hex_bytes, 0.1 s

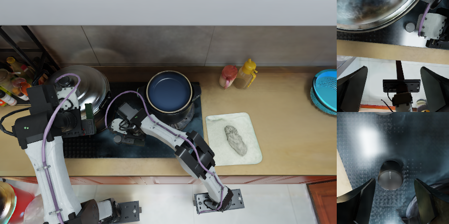R -134 891 299, -33 94 2, 6 0 100, 63. L -305 641 244, -4 88 46, 99 -1 10, 87. Camera 938, 1 90 44, 100 -1 0

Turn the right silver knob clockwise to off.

8047FF7FD80080080049D800800800800800800000
